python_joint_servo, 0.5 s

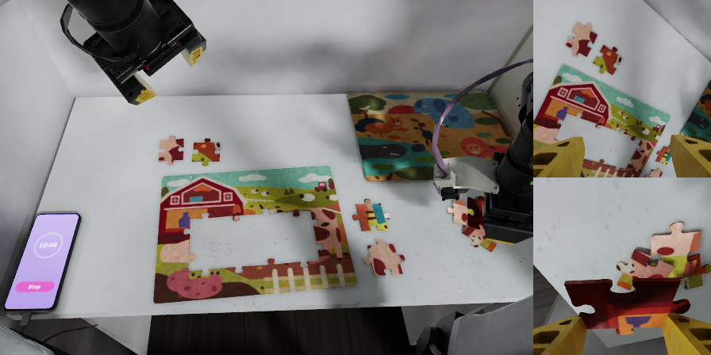R joints -27 87 57 -60 9 -97, 210 -368 88, -7 -15 -99, 94 -35 -1, 49. L joints -22 92 97 -71 0 -58, 340 91 252, 37 -15 -92, 52 -78 34, 56. Camera -37 -8 571, 56 -4 -83, -5 -100 2
right.servo_j([-0.473, 1.510, 1.002, -1.053, 0.162, -1.688])
right.gripper.move(0.049)
left.servo_j([-0.386, 1.614, 1.695, -1.237, -0.001, -1.011])
left.gripper.move(0.056)

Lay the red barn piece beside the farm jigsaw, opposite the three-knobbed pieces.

right.servo_j([-0.112, 1.369, 0.905, -1.099, 0.181, -1.626])
right.gripper.move(0.044)
